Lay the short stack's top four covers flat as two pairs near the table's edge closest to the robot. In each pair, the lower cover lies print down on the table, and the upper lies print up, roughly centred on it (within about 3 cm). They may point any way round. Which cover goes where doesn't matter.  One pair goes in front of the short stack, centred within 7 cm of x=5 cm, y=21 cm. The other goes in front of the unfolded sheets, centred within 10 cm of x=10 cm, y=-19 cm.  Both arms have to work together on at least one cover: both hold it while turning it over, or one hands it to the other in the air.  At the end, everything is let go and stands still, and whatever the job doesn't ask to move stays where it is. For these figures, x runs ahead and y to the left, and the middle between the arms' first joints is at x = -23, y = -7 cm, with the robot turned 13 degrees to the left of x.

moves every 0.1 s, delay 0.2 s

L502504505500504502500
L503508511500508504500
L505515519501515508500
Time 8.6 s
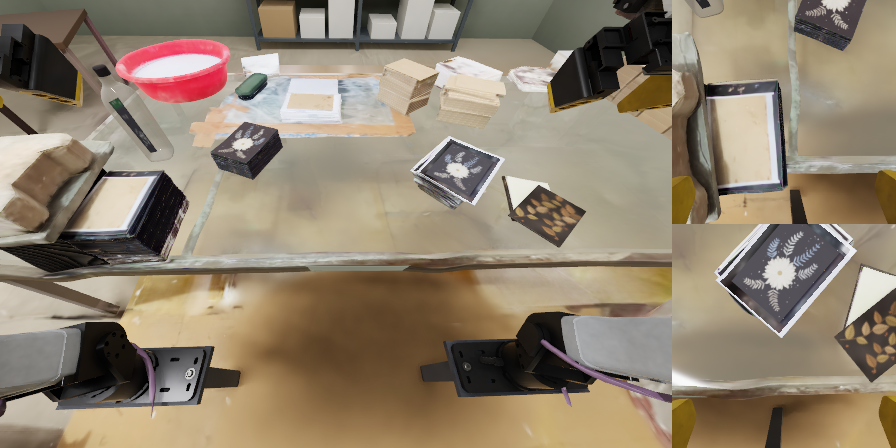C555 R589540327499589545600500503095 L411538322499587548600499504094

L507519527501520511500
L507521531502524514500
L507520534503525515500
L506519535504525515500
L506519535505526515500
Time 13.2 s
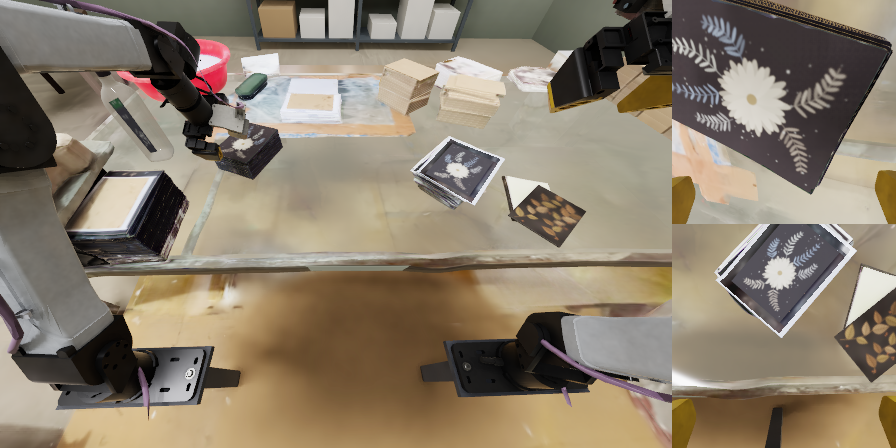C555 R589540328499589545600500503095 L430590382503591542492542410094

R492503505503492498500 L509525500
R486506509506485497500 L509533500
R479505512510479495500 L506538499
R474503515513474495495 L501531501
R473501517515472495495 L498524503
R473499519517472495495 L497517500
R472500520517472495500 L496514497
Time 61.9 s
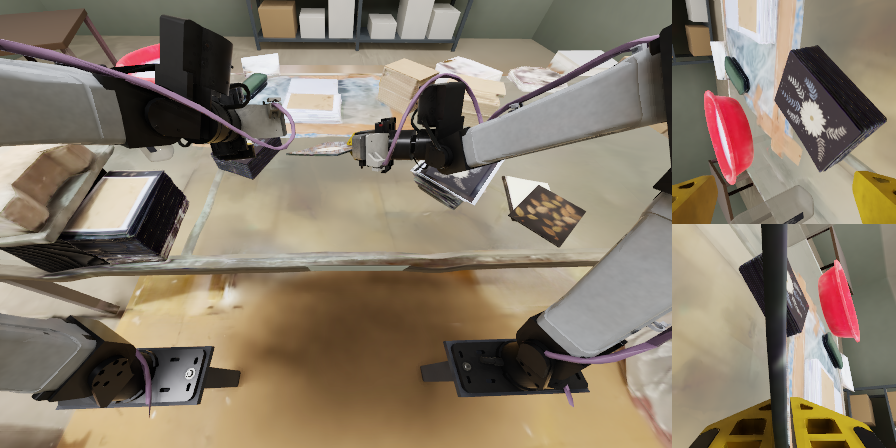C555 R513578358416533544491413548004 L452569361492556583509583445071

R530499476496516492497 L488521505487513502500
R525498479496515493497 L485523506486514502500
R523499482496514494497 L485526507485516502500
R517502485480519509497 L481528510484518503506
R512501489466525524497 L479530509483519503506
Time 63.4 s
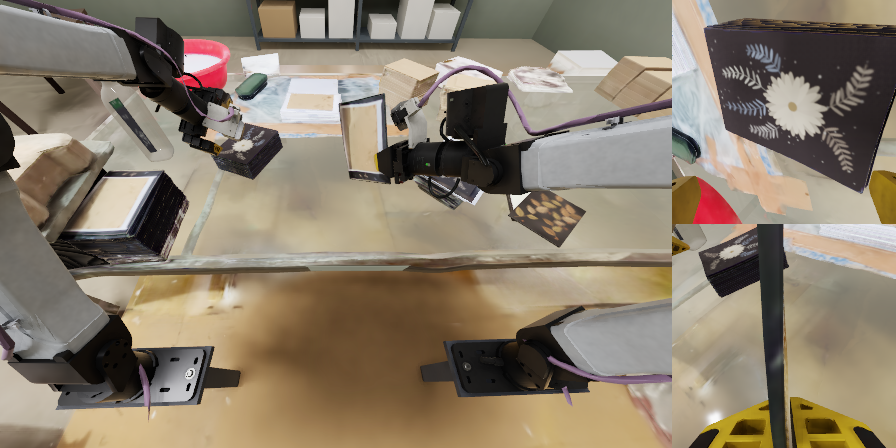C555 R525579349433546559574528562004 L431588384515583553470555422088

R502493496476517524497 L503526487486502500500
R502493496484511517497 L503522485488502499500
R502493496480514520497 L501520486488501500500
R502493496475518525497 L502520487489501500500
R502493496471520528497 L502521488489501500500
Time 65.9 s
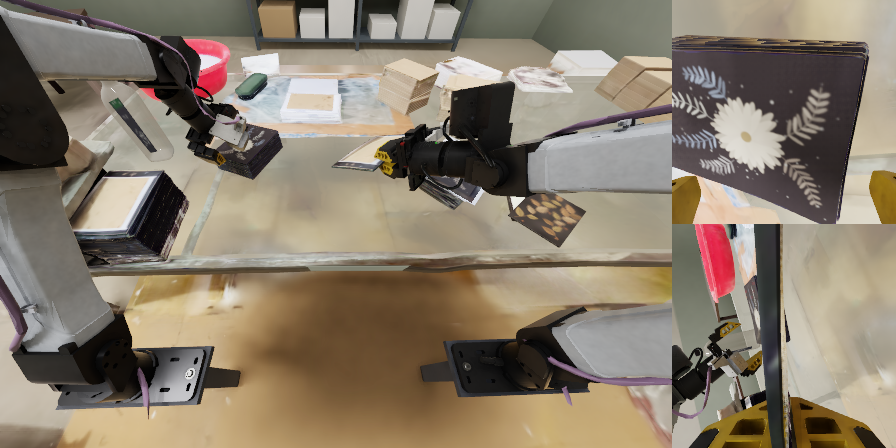C555 R525576348433544559532590469004 L432596382515591538468541415088

hold
R503505496499504498497 L501509502
R505509490497507496497 L501519503
R509516483494513493497 L501524503
R512521478491517492497 L501522504
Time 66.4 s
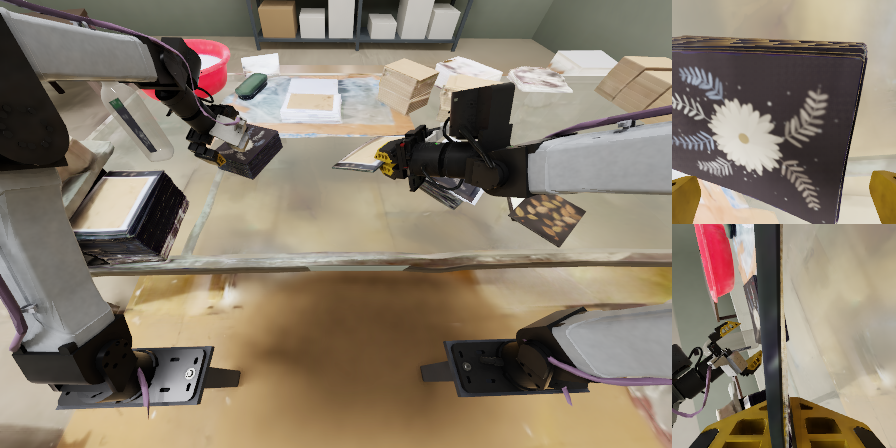C555 R525578346434545560533589469004 L432598382515591538468541414088

R516527475488521491497 L501515506503501500500
R521533474485524490497 L501508508505501500500
R523535474484526490497 L500504505504501500500
R525535474484527490497 L499503502504500500500
R525533476484525491497 L496501493
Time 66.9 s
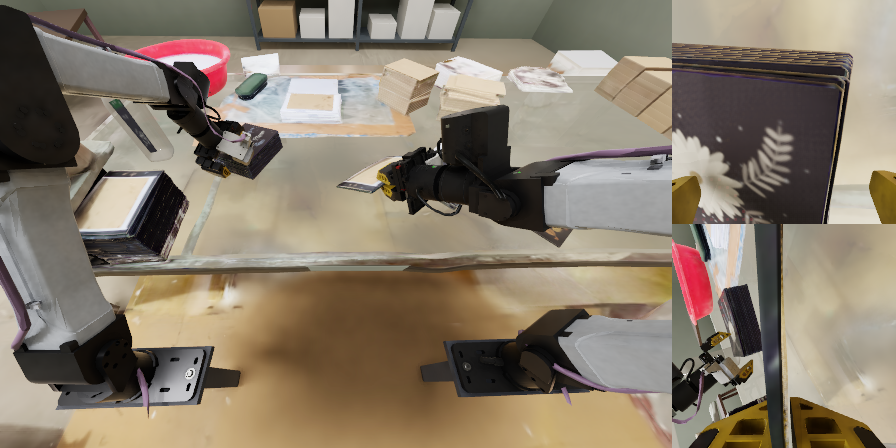C555 R527584336449556565535583456004 L432606382515592537467540414088

R525530479485524491497 L494500484
R522532487489519493497 L492499477
R518536492493514495497 L491499471497500500500
R515535496495510496497 L488498469496500500500
R509530499497507497497 L486498469496500500500
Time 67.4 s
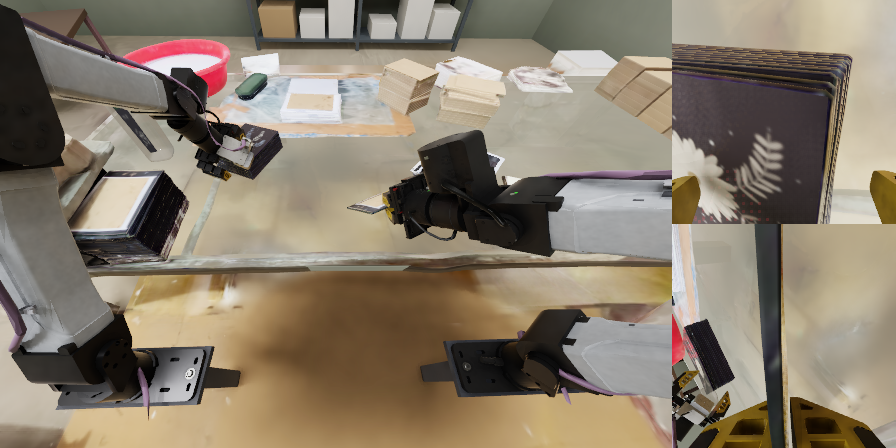C555 R532594328466568565530573439004 L432607379515589543467545417089

R504516502500505498514 L486498468496500500500
R503507503501504499506 L486498468497499500500
R504504501500504499520 L486498469497499500500
R505506499499504498514 L486498470497499500500
R507513495498504498524 L489496477497499500500
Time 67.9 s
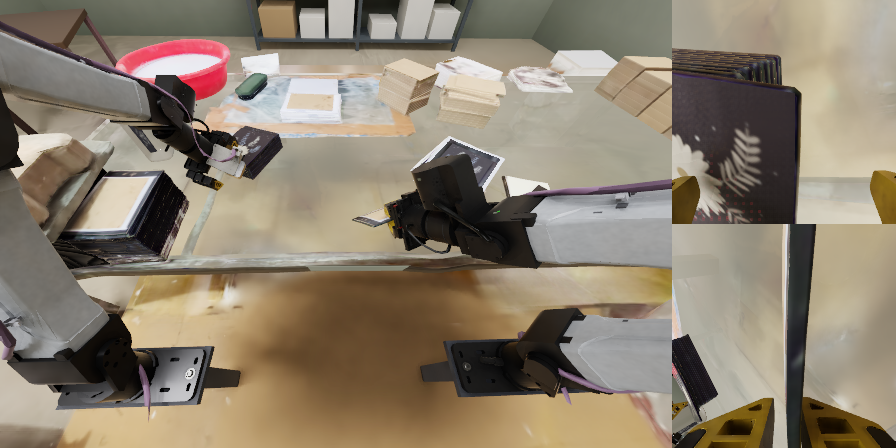C555 R533600328468569565529572437016 L428607370516589542467545417089

R508520492498504498515 L491495482497499500500
R509525491498504498513 L494490487497499500500
R508527493498504498506 L494485489
R507521495499504498506 L495477490
R506516496500504498500 L495470493
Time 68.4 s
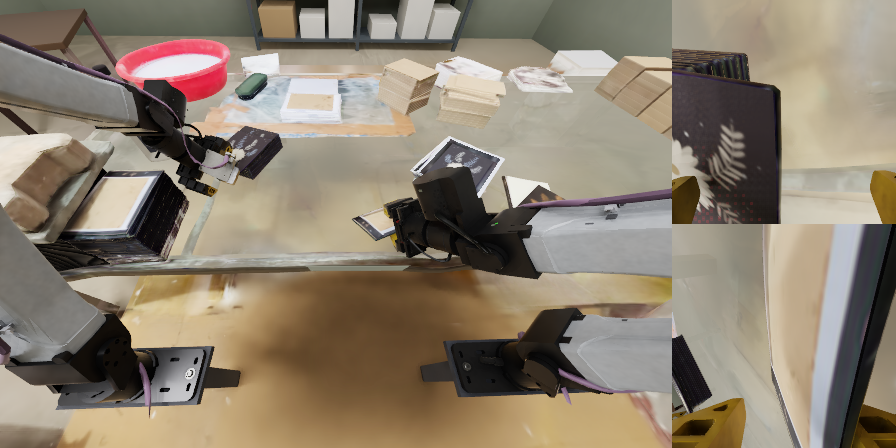C555 R534605325469570564529571437045 L427607366516590541467544416089

R507508492500504499500 L499471507508498500493
R509507488499504499500 L502472522519496499493
R512505483499504498500 L504477527528494499488
R513502482499504498500 L504481528532493498491
R514500481499504497500 L504479529535492498487
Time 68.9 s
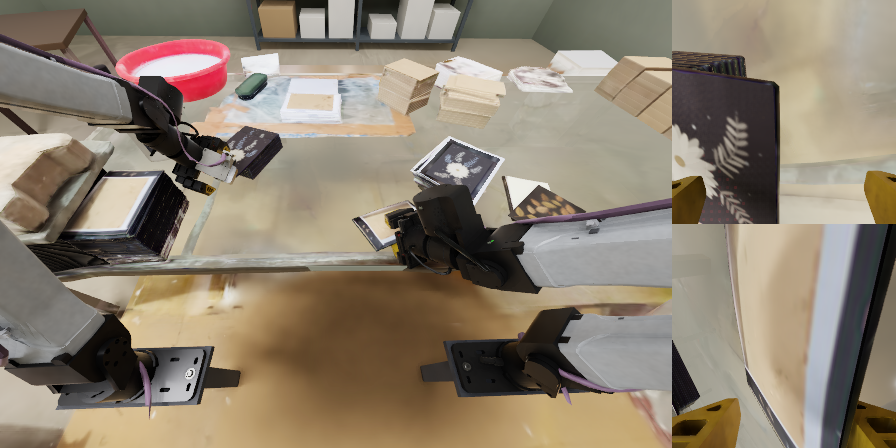C555 R535608321468569565529572437048 L427606365516588544468547418079

R516501480497505496500 L503475533537491497491
R516499483496505495500 L501475529533491497487
R516499487495505495500 L499474525527492497492
R515500490494505494500 L498474521522493498500
R513501492494505494500 L497476519519494498500
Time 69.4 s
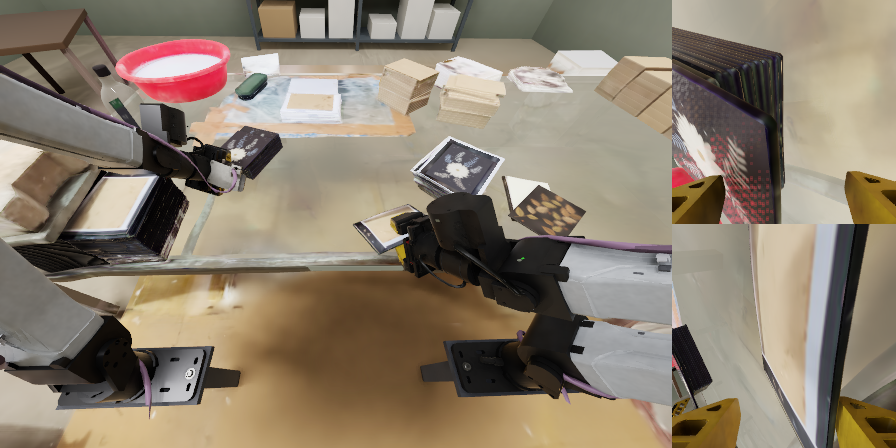C555 R537603316466566567527575440048 L429607369514570570475571434059

R510499495495504495500 L498478517516495498500
R508495496497504496500 L498482514514495498500
R507494497497504496500 L499484512513495498500
R507496498497504496500 L499485512518494497493
R506499499497504496500 L499485513523492496493
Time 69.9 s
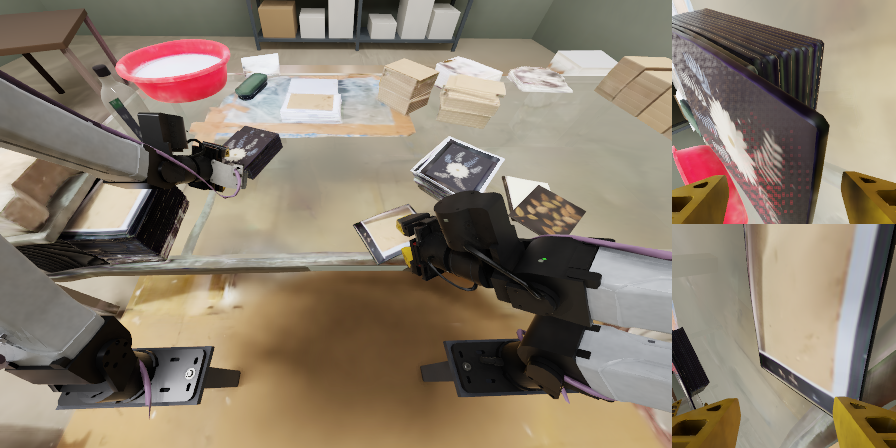C555 R539601314468568566528573438048 L429605371511560579478579443059

R506502499497504496500 L498483513524492495494
R506502499498504497500 L498477515523492495500
R505501500498504497500 L497474514518494496500
R505500500498504497500 L497474512514495497500
R504500501499503498500 L497475511511496498500
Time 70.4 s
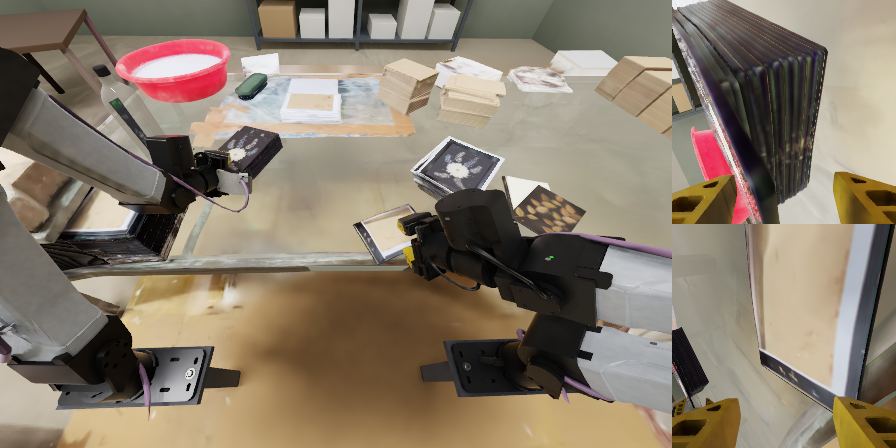C555 R539601313469569565528572437048 L429607372508547588483587455050

R503501501 L498479509509497498500
R503502500 L498482507508497498500
R502502499 L499485506506498499500
L499489504504499499500
L500493502
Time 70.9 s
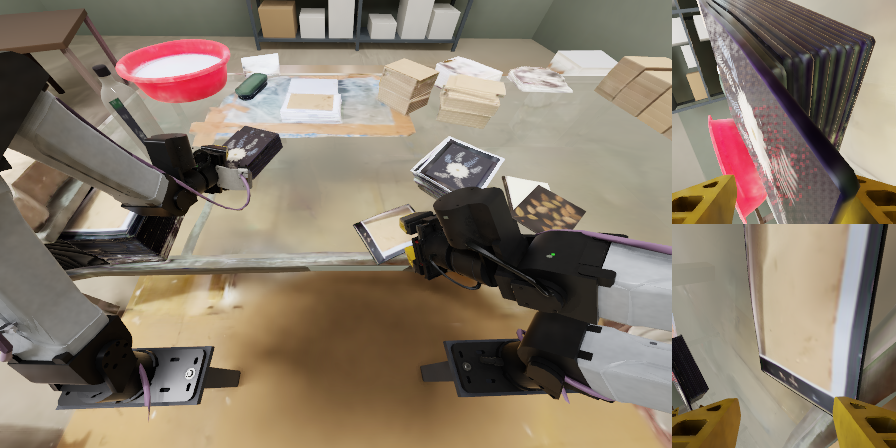C555 R540600313472570566528571436048 L428603374506540591486591461050

L500495502
L500496501
L500496501
L500496501
L500496501
L500496501
L500496501
L500497501
L500498501
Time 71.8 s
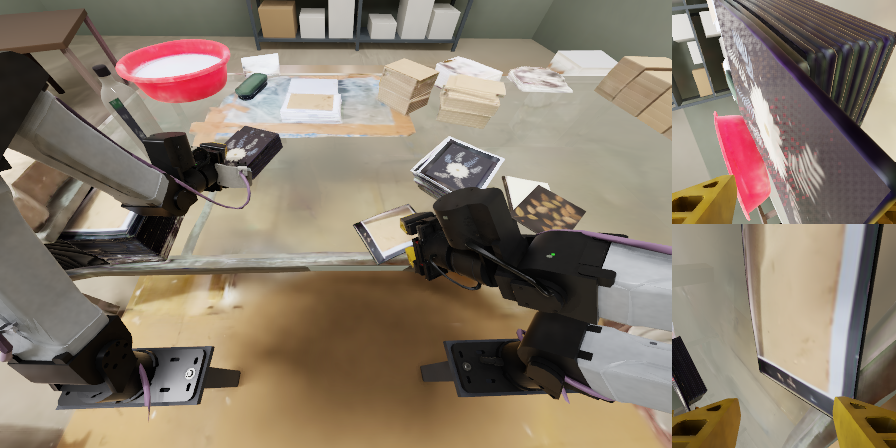C555 R540600313472570566528571436048 L428602375506539592486592462050

hold
hold
R499494502 L501495501500500500494
R498488503 L501490501500500500494
R496475505 L501484502500500500487
R494463508 L501480503500500500489
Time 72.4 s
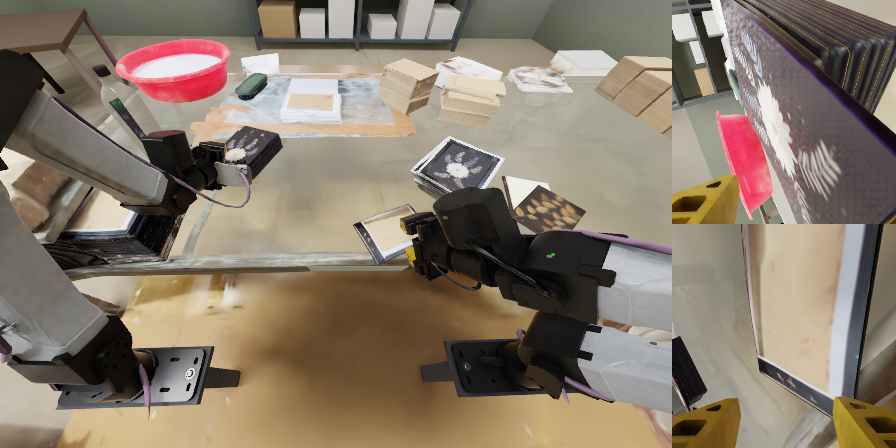C555 R540600313472571565528571435048 L428600375506538592486592463045

R490458516502496502500 L501482503499500500480
R488463520503492503500 L502486502498500500485
R490475518502491503500 L502492501497500500493
R484484522503486505500 L503495501496500500488
R477486528506482509500 L503494503497500500488
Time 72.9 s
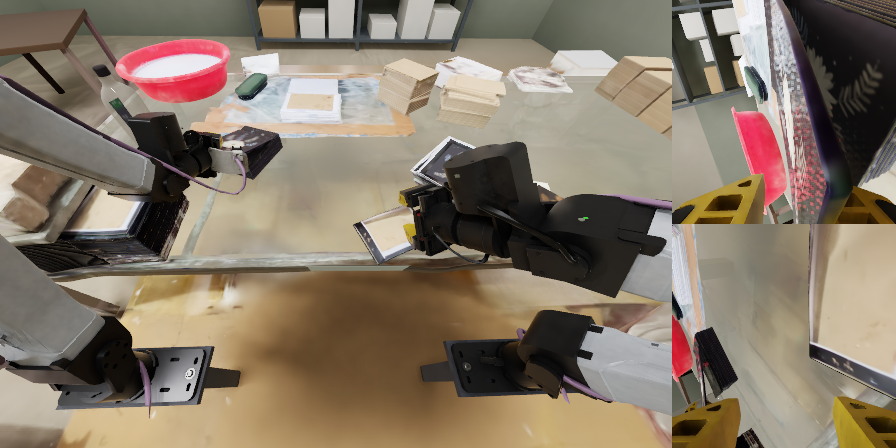C555 R537586321468566568526575439048 L429591377506536593486593465021

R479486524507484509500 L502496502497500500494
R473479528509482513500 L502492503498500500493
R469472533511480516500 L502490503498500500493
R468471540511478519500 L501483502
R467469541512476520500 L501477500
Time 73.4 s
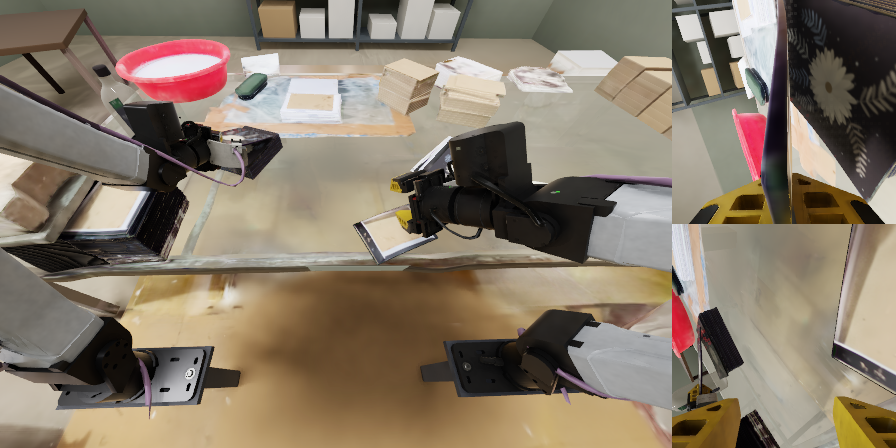C555 R532586329452562562528578443048 L429588378507538592486592463004

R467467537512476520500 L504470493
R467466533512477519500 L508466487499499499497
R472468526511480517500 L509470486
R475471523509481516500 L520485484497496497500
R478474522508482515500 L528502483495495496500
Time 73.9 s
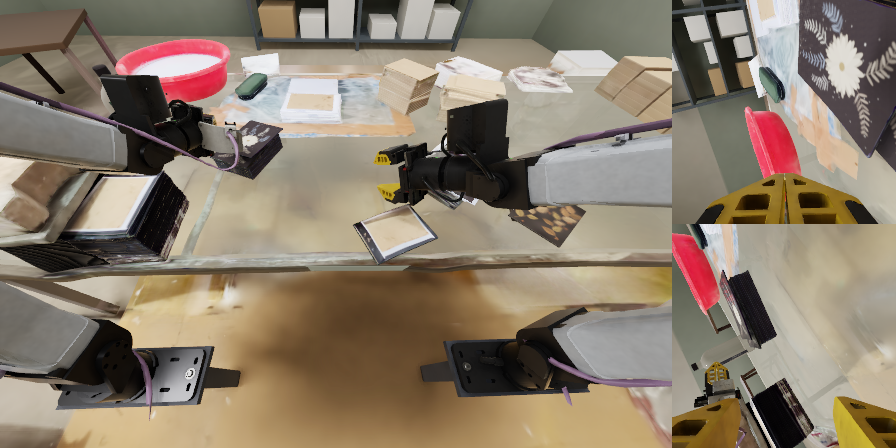C555 R524582344430547553522585453048 L432573376508535594486593467000

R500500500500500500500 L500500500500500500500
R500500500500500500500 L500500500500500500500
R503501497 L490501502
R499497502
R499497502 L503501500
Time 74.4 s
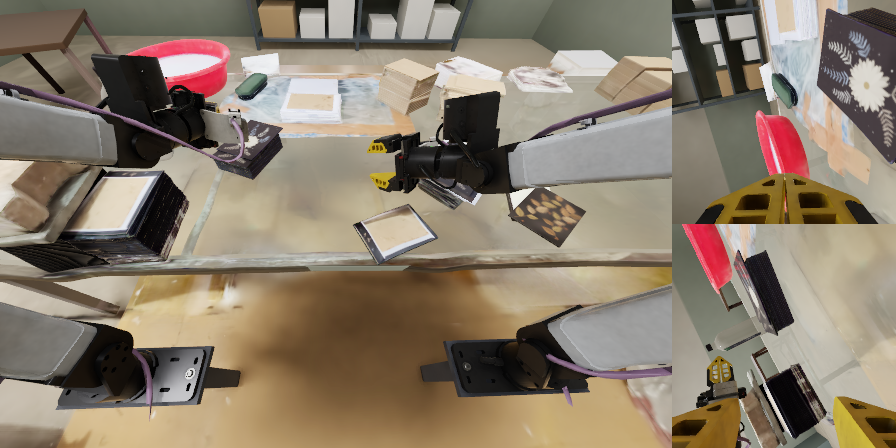C555 R522581348424543550519587454048 L436569374508534594489594467000

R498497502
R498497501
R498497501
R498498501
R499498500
